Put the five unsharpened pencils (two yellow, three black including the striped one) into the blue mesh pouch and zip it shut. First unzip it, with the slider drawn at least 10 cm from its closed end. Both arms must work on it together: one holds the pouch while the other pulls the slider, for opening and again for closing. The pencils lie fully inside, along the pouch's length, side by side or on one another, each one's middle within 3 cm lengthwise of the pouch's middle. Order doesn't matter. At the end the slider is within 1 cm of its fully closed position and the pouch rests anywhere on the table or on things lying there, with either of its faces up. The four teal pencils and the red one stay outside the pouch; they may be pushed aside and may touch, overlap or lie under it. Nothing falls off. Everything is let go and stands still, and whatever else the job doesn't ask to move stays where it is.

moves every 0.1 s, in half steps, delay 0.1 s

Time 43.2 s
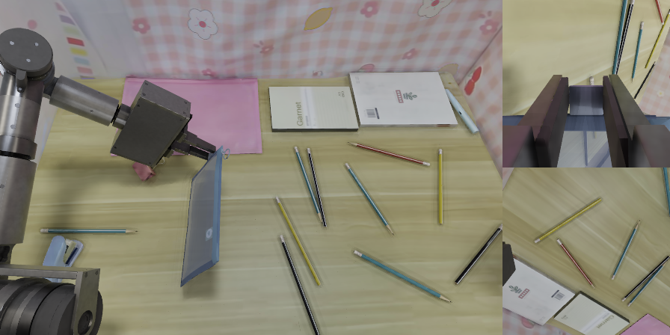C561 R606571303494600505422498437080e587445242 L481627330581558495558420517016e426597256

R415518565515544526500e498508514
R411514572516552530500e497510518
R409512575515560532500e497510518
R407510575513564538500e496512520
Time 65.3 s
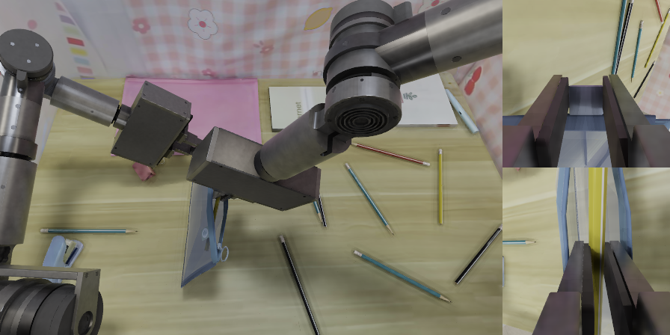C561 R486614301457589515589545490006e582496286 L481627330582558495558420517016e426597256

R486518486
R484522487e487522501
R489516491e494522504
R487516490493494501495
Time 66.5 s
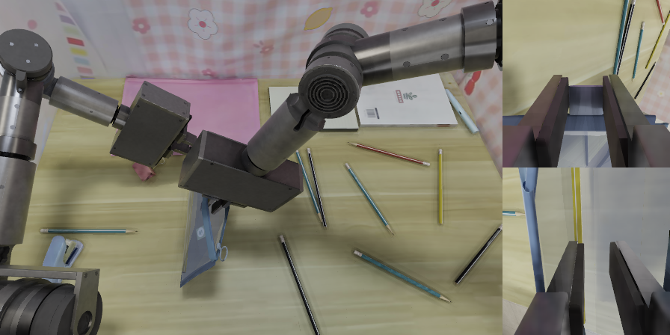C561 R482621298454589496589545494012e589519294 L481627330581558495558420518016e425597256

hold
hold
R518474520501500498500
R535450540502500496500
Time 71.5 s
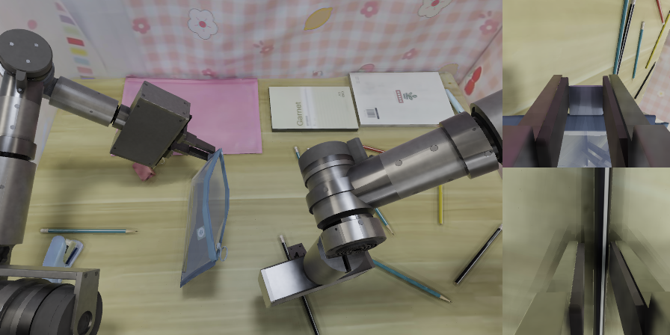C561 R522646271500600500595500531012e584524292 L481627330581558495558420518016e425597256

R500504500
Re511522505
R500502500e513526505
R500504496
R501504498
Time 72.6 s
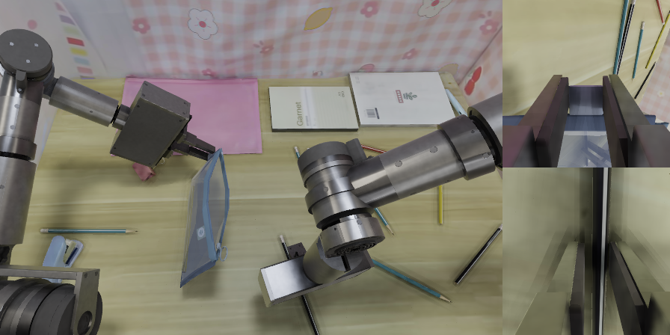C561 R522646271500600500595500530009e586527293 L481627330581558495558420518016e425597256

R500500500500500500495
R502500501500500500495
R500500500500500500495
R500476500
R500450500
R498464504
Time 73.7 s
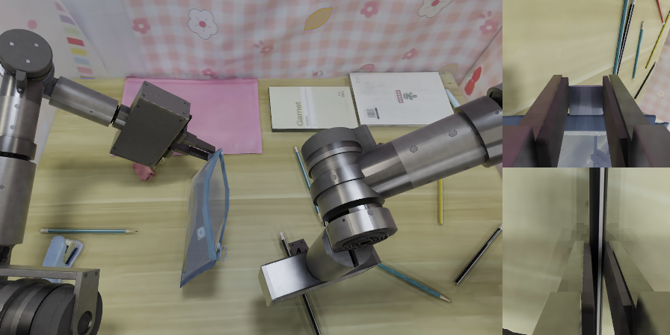C561 R522639272499600500595501530006e588522293 L481627330581558495558420518016e425597256

R460438589501522520495
R460438589501522520495
R460438589501522520495e526458504
R460438589499520519495e520454499
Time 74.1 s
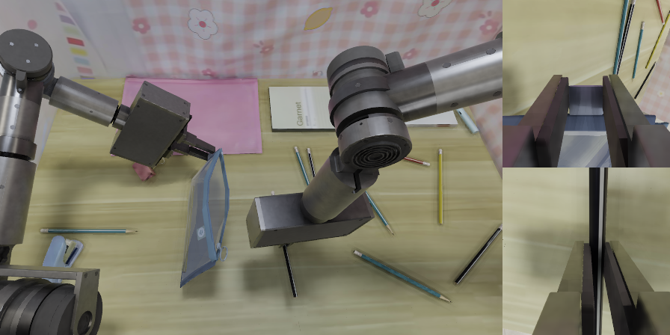C561 R514629286487599500598513517006e596519295 L481627330581558495558420518016e425597256

R462438593501520518495
R460438589501522520495
R461442581501522520495
R463446576500524522495e508466497
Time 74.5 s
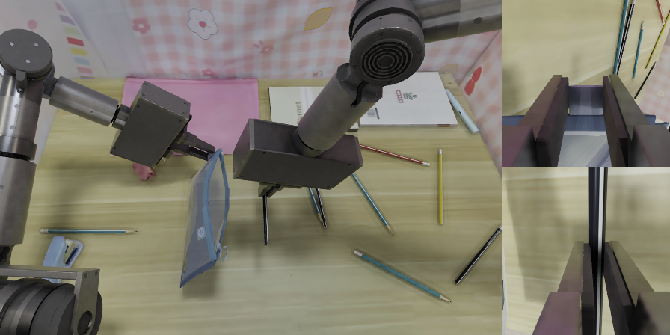C561 R504615306471596503596528501006e600512296 L481627330581558495558420518016e425597256

R468466543502516516495e493458491
R478484521506508507495
R476492505506504507495
R472492500506504507495
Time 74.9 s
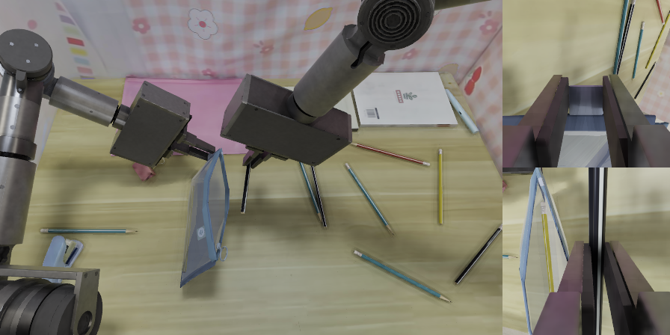C561 R499609314463592508592538492006e600507295 L481627330581558495558420518016e425597256

R479494498504504506495e479472489
R482500491505502504495e477470488
R488506487
R484508476504500502495
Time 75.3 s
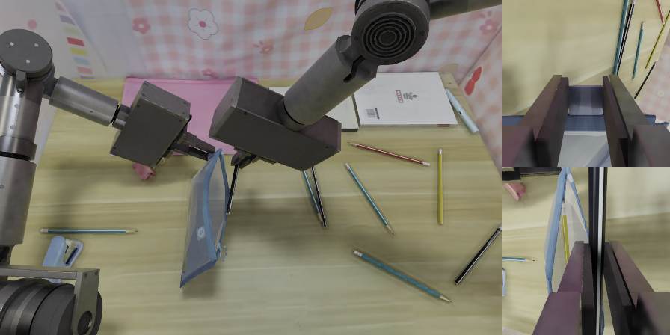C561 R493608313459590512590543490006e596503293 L481627330581558495558420518016e425597256

R484508476505502504495
R486510477
R485510479503500503495
R486510477
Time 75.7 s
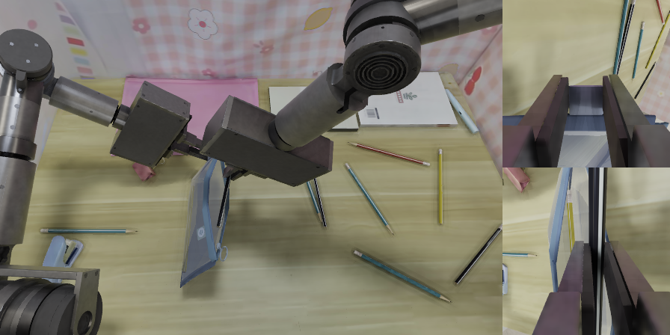C561 R490610308457589515589545490006e592500291 L481627330581558495558420518016e425597256

R491512475
R488512476
R488510476
R489512474
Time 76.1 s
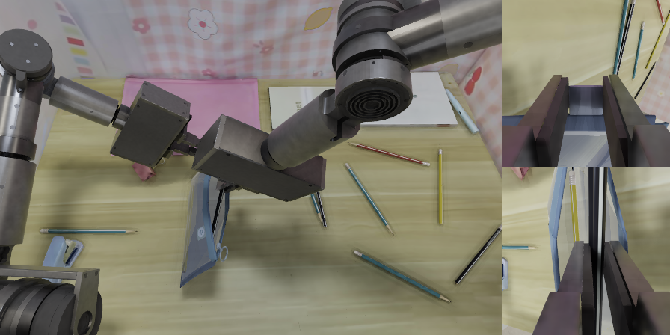C561 R488612303456588515588546490006e588499290 L481627330581558495558420518016e425597256

R493508484
R492512488
R486516486
R483520484e483522500
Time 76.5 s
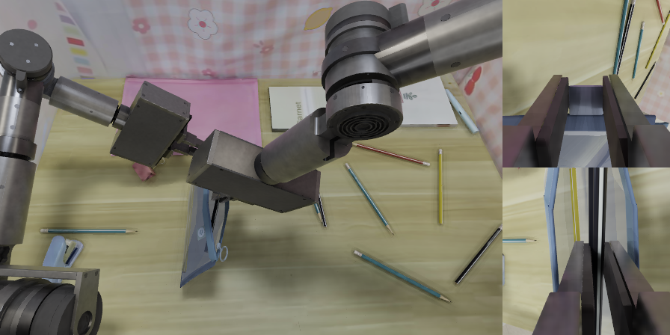C561 R486615300456588516588546490006e584499288 L481627330581558495558420518016e425597256

R486518486e488524502
R484520487494496500495
R484524491489492500495
R488518493488496502495
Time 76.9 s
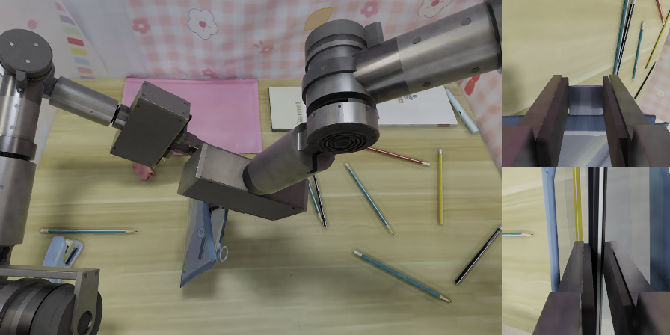C561 R482618298456589513589545492006e583506289 L481627330581558495558420518016e425597256

R496510500481490503495e541578525
R498506504473482504495
R498506506479492504514
R497506501490502503506
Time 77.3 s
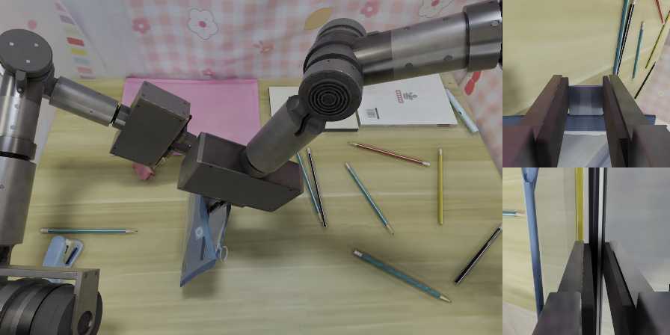C561 R482620298455589497589545495009e590520294 L481627330581558495558420517016e425597256

hold
Re496490498
Re496490498
hold
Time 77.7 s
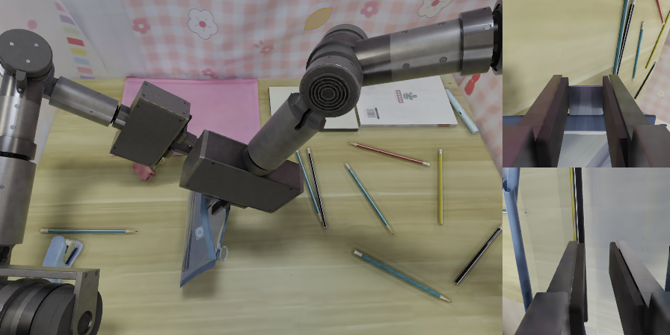C561 R482621298454589495589546492012e591523294 L481627330581558495558420517016e425597256

hold
R518474520503500499500
R535450540503502497500
R542438556504504495500
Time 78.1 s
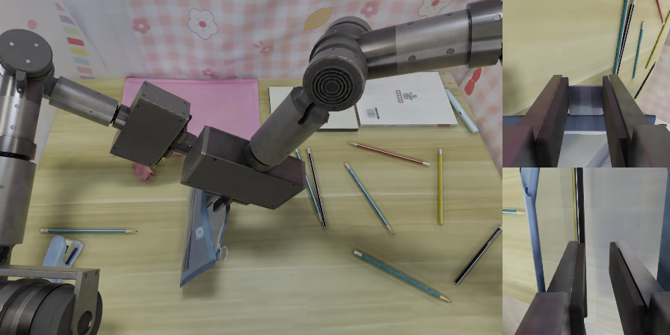C561 R484618300455589495589545493012e592519294 L481627330581558495558420517016e425597256

R543438558507504494500e522430498
R542440560509504495500e517424494
R545442564509504493500
R525464538506504496500
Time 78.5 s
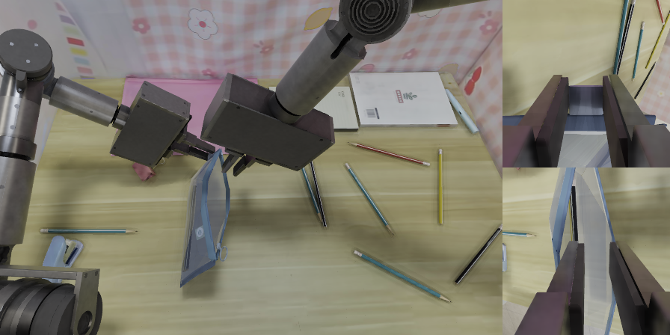C561 R492606311458591500591542493012e597508294 L481627330581558495558420517016e425597256

R507488514
hold
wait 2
R501502498498498499500e502502501
R505506489e500500500
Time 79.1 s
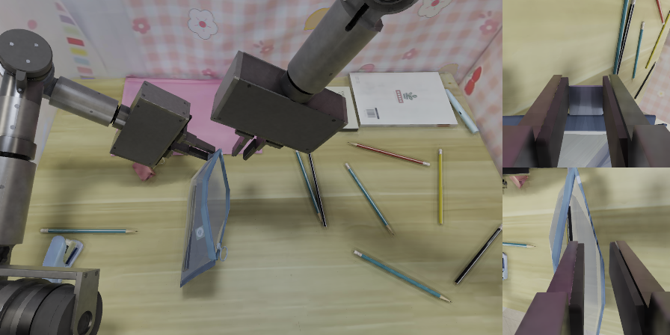C561 R495603315460591502591540492012e598504294 L481627330581558495558420517016e425597256

R508514480496494498500e498496499
R515520469495490496500e495492496
R521528463494490493500e493490495
R529534456492488493500e493488495
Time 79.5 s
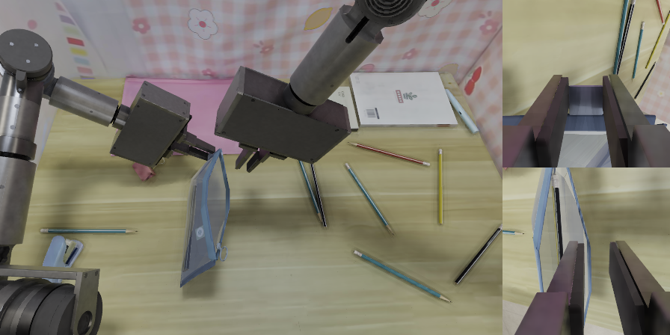C561 R497606309461592497592538496012e598503294 L481627330581558495558420517016e425597256

R537538452490488492500e491486494
R546540452489488491500e492482493
R553544455489490489500e490482492
R560546458489492489500e490482492
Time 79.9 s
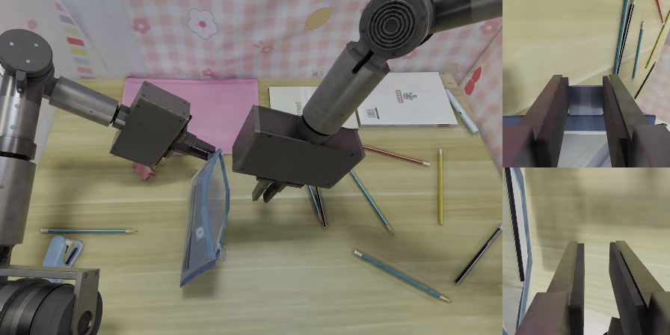C561 R505614299467594486594533501012e596501292 L481627330581558495558420517016e425597256

R567546462489492489500e491482490
R575548470491496490500e491480490
R582548479491498490500e491480490
R591544489492502488500e491482490
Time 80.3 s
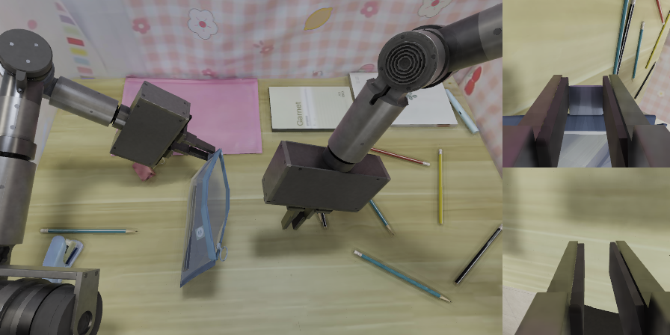C561 R518624291474594477596527503012e594497291 L481627330581558495558420517016e425597256

R594542502496506488500e493482491
R599540510498508488500e493482491
R606536521500510489500e493484491
R612532532503512488500e494484489
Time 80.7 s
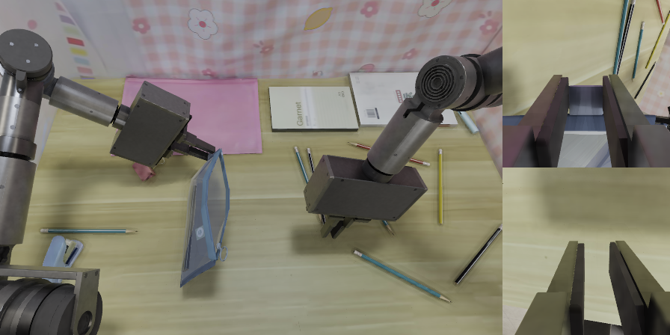C561 R538633291480595475598520499012e593494289 L481627330581558495558420517016e425597256

R615526540505514487500e495484491
R619520548508516486500e497486492
R621514553510516487500e497486492
R620508555512516487500e497486492
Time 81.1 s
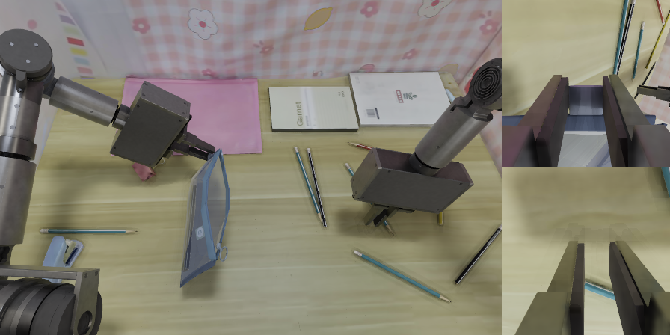C561 R561638300486597481599512489012e592491287 L481627330581558495558420517016e425597256

R620500555514516486500e499488493
R616494554514514486500e500488494
R607490550513514488500e500490494
R597488543511512489500e500492496
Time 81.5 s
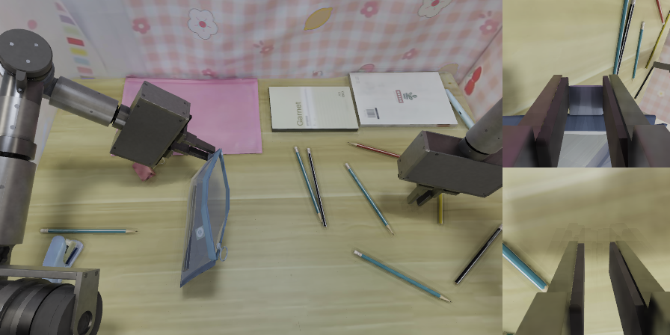C561 R585638311493599491598505479012e592488285 L481627330581558495558420517016e425597256

R585486536511510489500e500492496
R569486532510508491500e502492496
R549488522507506494500e501494498
R530492512503504497500e501496498
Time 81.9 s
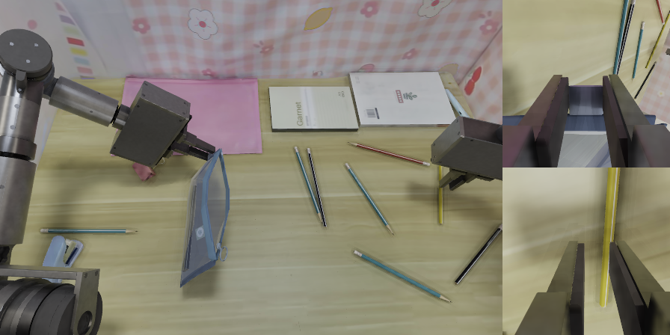C561 R600636318499600498596501473012e592487285 L481627330581558495558420517016e425597256

R511496505e500498500
hold
hold
hold
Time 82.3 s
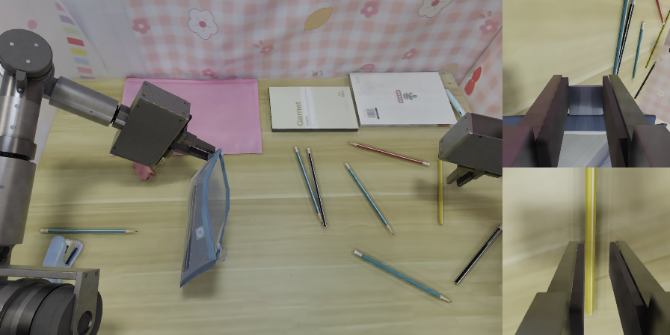C561 R604635320500600500596500472012e592487284 L481627330581558495558420517016e425597256

hold
R494500487e493496495
R486500466e485490490
R484500459e481488488
R490500477e490494494
R496500494
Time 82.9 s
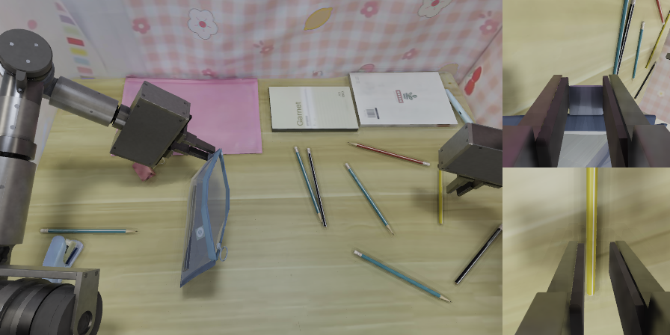C561 R602635314500600500596500472012e590485283 L481627330581558495558420517016e425597256

hold
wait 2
R500500500500504500500e494502498
R499500502500510500500e486504497
R497500501500508500500e484504496
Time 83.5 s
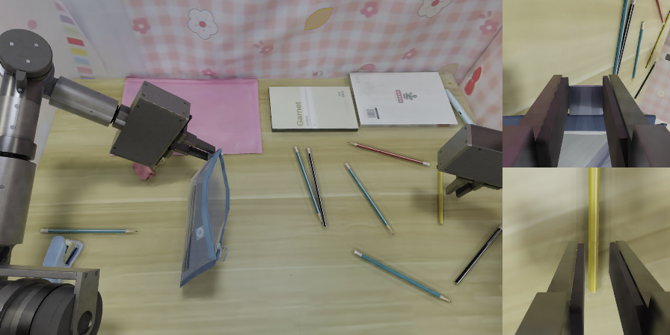C561 R601635314500600500595500470012e589485282 L481627330581558495558420517016e425597256

Re491502496
hold
hold
hold
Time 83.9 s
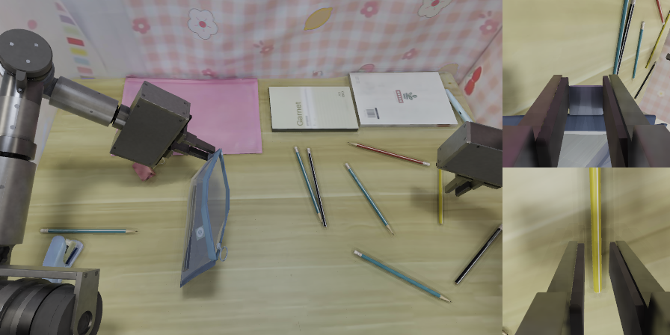C561 R601634314500600500594500467012e586487282 L481627330581558495558420517016e425597256

hold
R511518520e484530507
R525550555501494498500e466582519
R524558559499490497500e465596518
R509534525499494497500e479554509
R503512503
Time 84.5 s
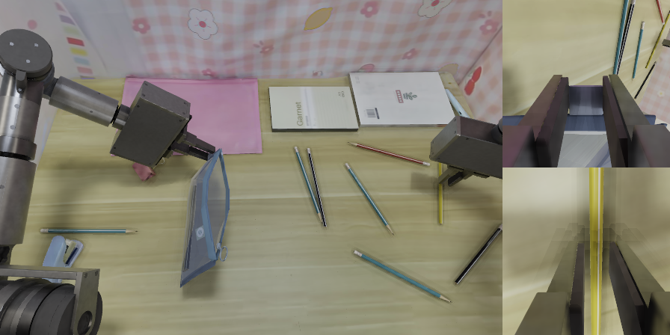C561 R604642323500600500595500470012e582498285 L481627330581558495558420517016e425597256

hold
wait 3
R498502499
R497504501e525492508
Re532488511
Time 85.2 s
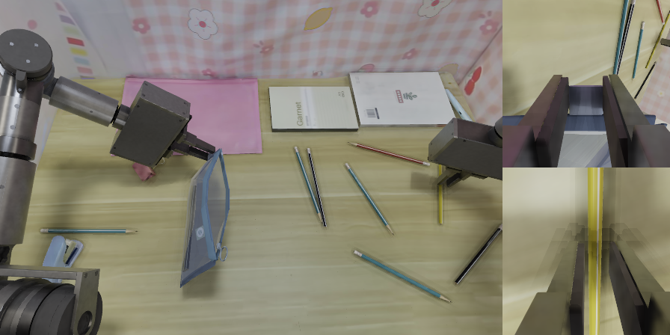C561 R604643323501600500596499471012e582499285 L481627330581558495558420517016e425597256

R502502501
R502502501
hold
R500504500e523494507
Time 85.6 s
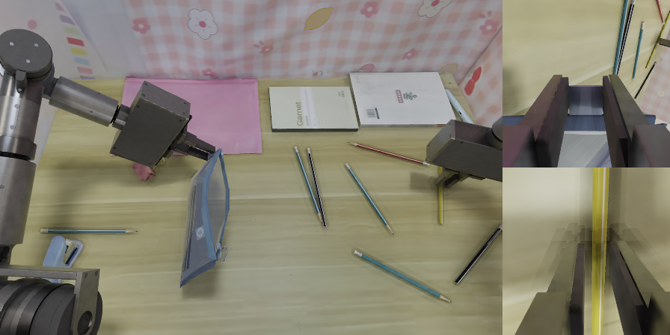C561 R604644323501600500596499471012e585498286 L481627330581558495558420517016e425597256

Re529494509
R499502502
R500502500
R500504500
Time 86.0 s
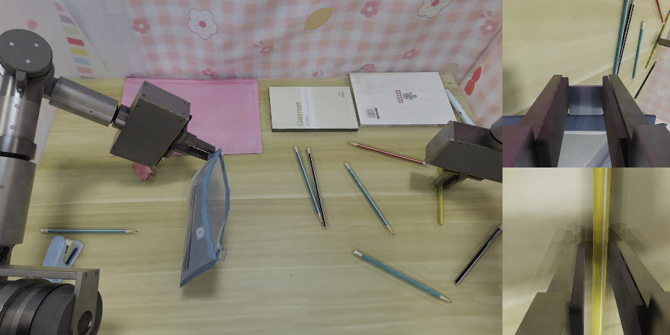C561 R604644323501600500596499471012e588497287 L481627330581558495558420517016e425597256

hold
R502502501e521496506
R502504501e523496507
hold
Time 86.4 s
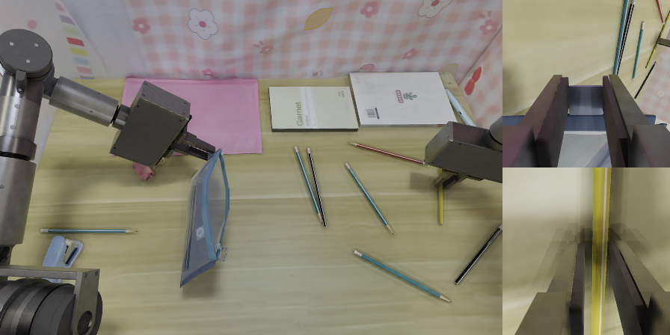C561 R604645323501600500596499471012e590497288 L481627330581558495558420517016e425597256

R500502500
R500504500
R500504500
R500504500e516500504
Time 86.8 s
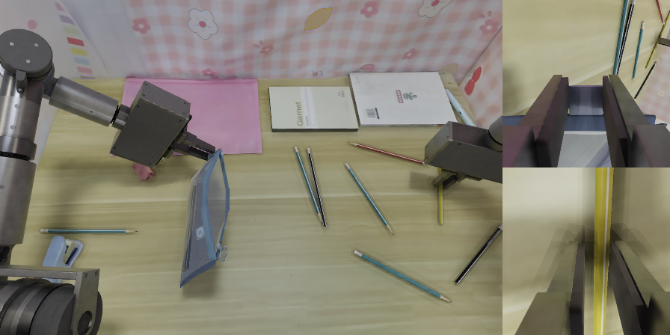C561 R604645323501600500596499471012e591497288 L481627330581558495558420517016e425597256

Re517498505
R500502500
R500504500
R500504500
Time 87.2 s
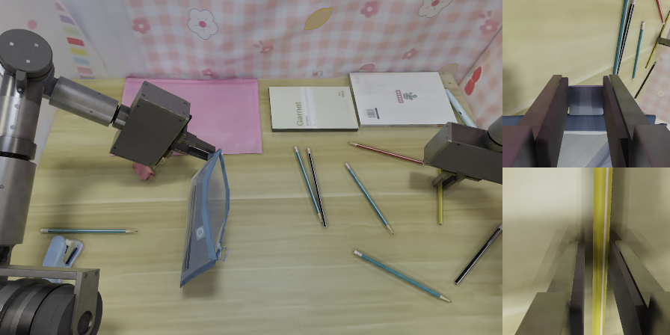C561 R604646323501600500596499471012e593497289 L481627330581558495558420517016e425597256

R500504500
R500504500
hold
hold
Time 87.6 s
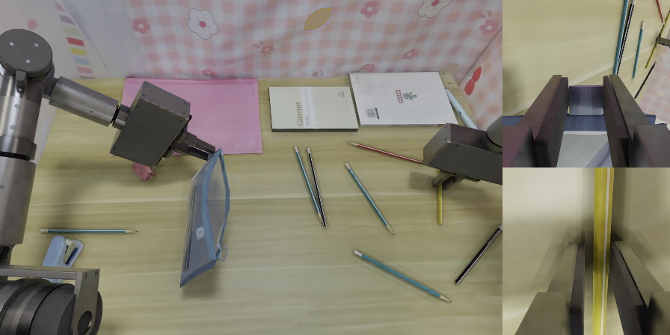C561 R604646323501600500596499471012e593498289 L481627330581558495558420517016e425597256

hold
R500498500
R501496498
hold
R500500500500500500489
R500500500500500500489
R500500500500500500495
R500500500500500500495
